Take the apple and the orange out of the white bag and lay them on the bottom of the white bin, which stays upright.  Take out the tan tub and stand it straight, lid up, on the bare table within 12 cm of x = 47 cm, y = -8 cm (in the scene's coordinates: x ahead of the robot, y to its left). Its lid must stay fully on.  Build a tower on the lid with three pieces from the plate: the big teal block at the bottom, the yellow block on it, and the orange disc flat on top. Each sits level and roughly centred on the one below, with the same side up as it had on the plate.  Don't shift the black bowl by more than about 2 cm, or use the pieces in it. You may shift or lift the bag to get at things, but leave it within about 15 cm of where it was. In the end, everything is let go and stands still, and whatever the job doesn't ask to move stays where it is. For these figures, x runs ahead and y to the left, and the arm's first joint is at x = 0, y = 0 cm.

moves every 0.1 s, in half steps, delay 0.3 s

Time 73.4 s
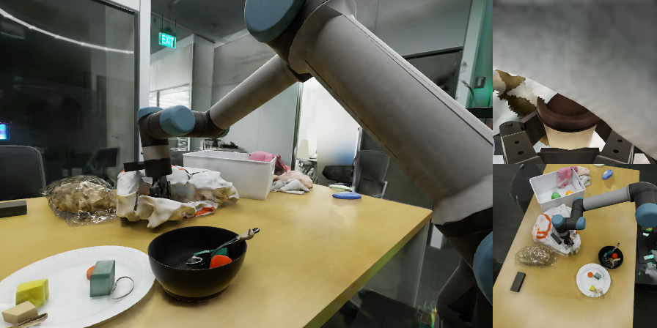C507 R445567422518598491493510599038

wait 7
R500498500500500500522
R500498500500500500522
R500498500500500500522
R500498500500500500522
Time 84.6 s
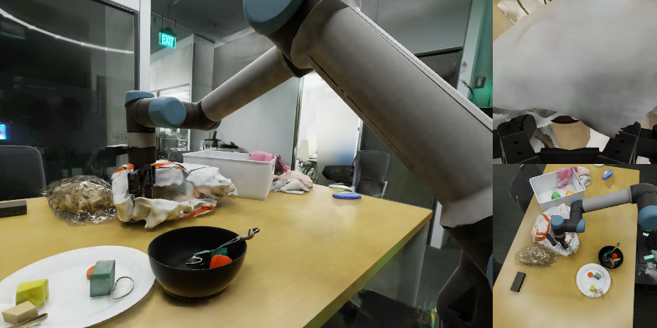C507 R429558422504600501499499600062

R508530497
R508530497
R509528496
R509528496
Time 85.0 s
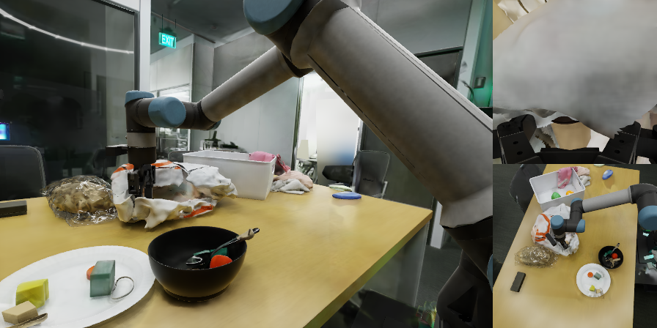C507 R429558422504600501499499600062

R509528496
R509528496
R508520497
R506514498
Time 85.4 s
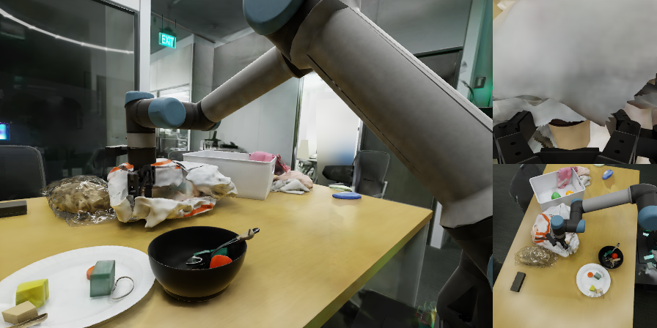C507 R429559422504600501499499600062

R504510499
R503508500
R503506500
R501504502
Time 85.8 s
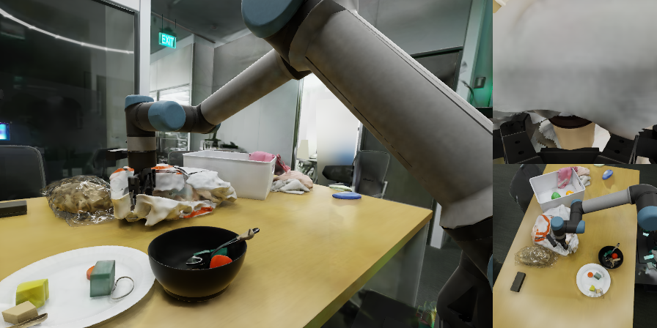C507 R430561422505600500499500600062

hold
hold
hold
hold
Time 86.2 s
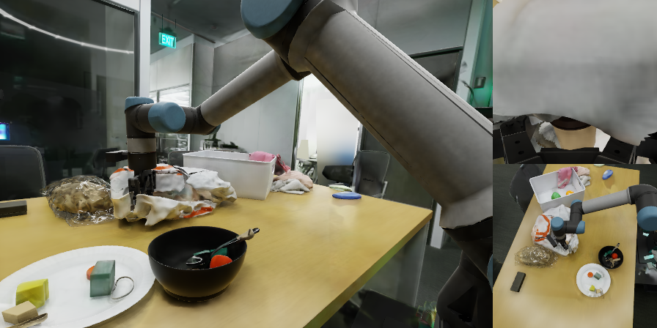C507 R430562421506600500499500600062

hold
R504498502
R507498502500496500500
R508498504500494500500
R511496505500492500500
R508494504500492500500
R508492504501492502500
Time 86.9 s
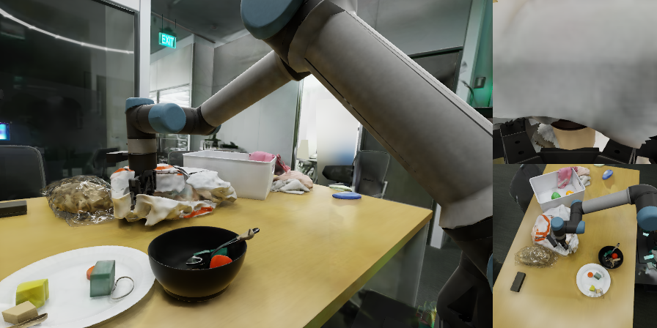C507 R431563422506600500498500600062

R508492504501494502500
R507492502501494502500
R507492502
R507492502501494502500
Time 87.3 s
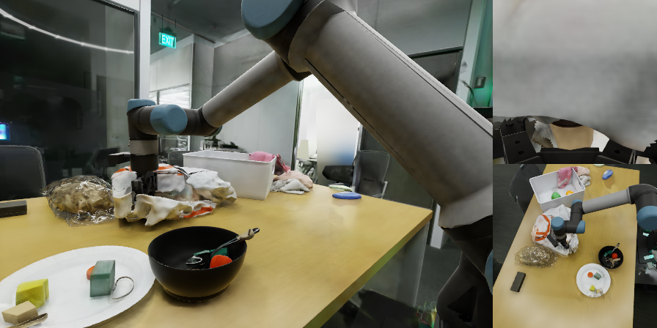C507 R432563422506600500495500600062

R507492502501494502500
R505492504501494502500
R505494504
R502494503
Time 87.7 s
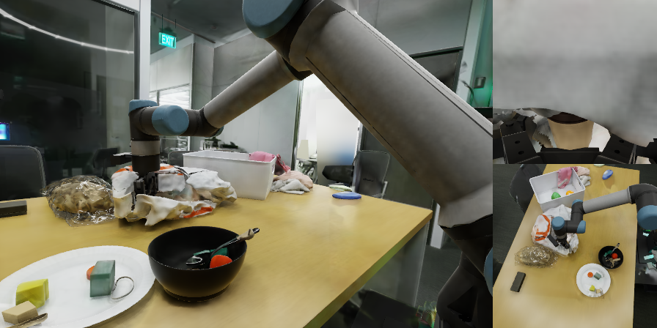C507 R433564422506600500493500600062

R501496502
R501496502
R500496500
R500494500
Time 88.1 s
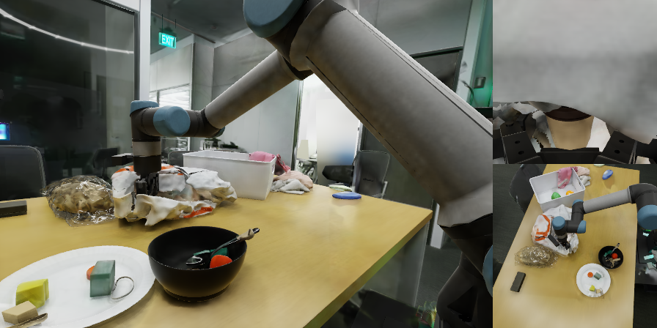C507 R434564423506600500491500600062

R500494500
R498494501
R498492501
R498492501
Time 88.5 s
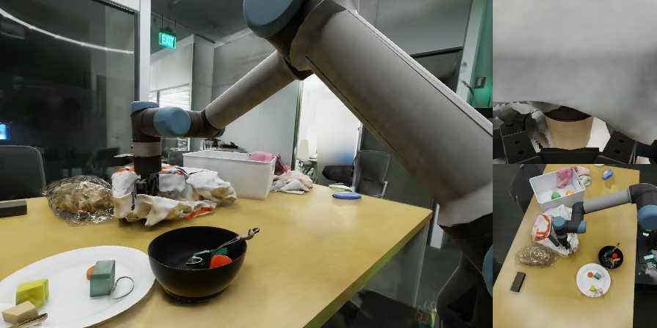C507 R434565423506600500491500600062

R498494501
R500496500
hold
hold
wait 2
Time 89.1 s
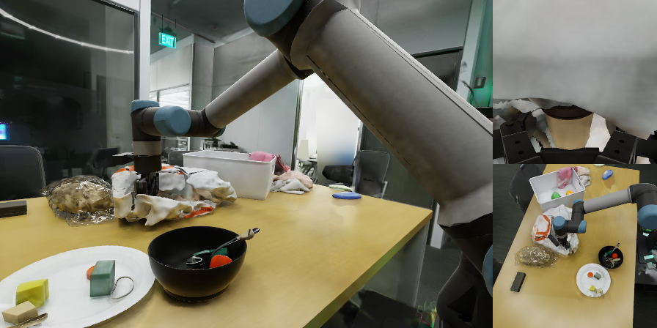C507 R434564423505600501491500600062

R500504500
R500506500
R500508500
R500508500
R500510500
R502512499
R502512499
R502512499
R502510499
R502510499
R502510499
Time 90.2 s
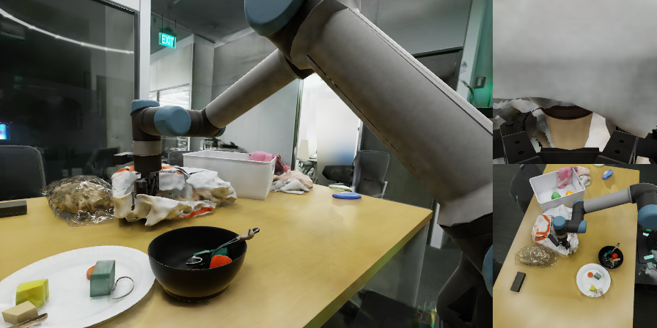C507 R433564423505600501491499600062

R502508499
R500506500
hold
hold
hold
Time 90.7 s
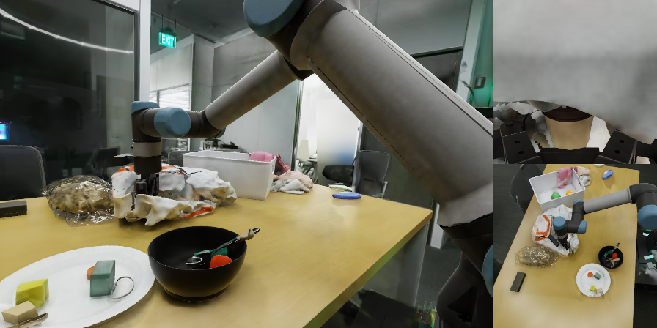C507 R434565423505600501491500600062

hold
R498496501
R498496501
R498496501
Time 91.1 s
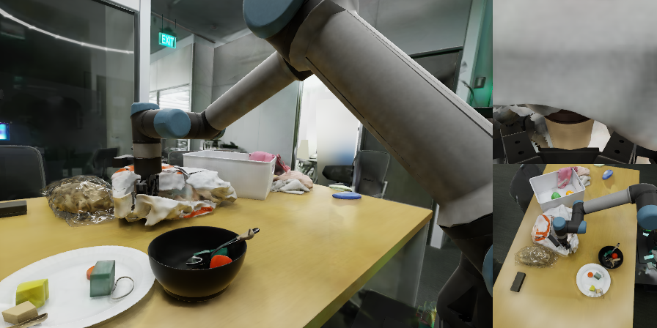C507 R434565423505600501491500600062

R500496500
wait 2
R502494499
R503494498
R503494498
R503494498
R502496499
R502496499
hold
R502498499500500500460
R502498499500500500460
R500500500500500500460
hold
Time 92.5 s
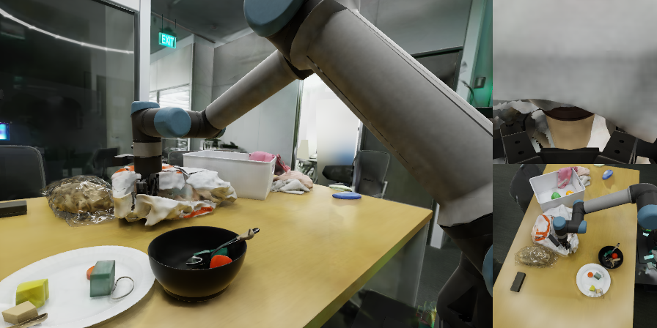C507 R434565422505600501491500600062

R500500500500500500460
R500502500500500500460
R500502500500500500460
R500502500500500500460
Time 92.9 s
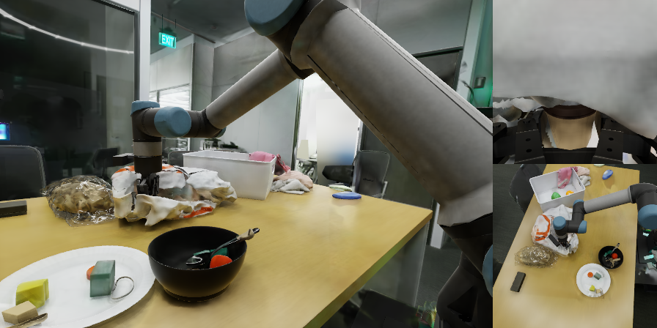C507 R434564422505600501491500600041

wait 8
R500498500
R500496500
R500494500
R500490500
R500490500
R500492500
R498492501
R498492501
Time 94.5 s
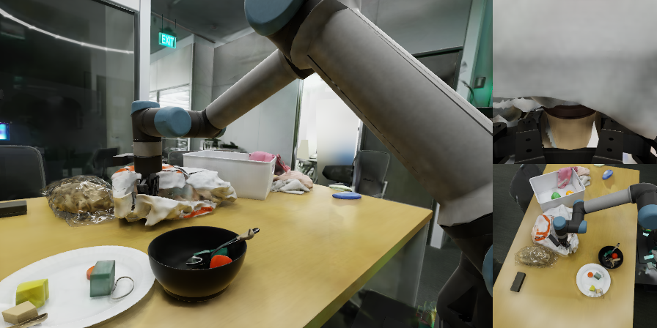C507 R434564422505600501491500600041

R498492501
R497492502
R497494502
R498496501
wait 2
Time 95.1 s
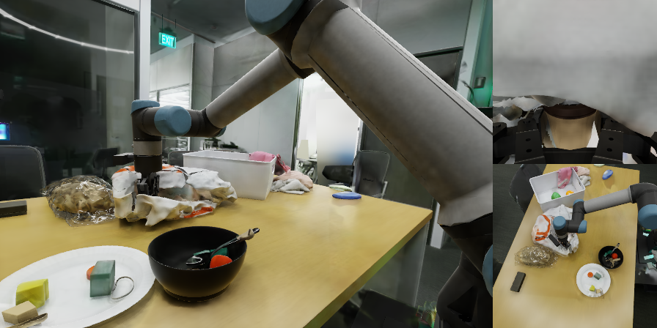C507 R434564422505600501491500600041

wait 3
R504500499
R507498500
R513494501
R517492500
R520490500
R521486502
